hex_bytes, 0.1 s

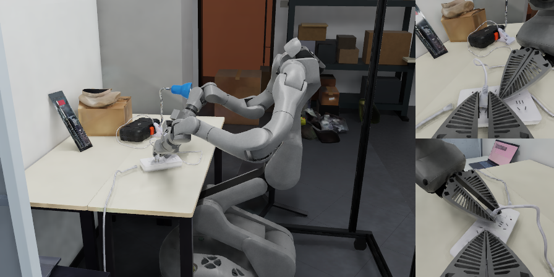R -189 753 1839, -43 68 -60, -82 -1 58, 0. L -226 735 1809, -38 59 72, 92 17 34, 18. Camera 803, 0 34 94, 100 0 0

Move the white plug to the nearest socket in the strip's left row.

800800800800800800FFF8068007FA800800800FFF
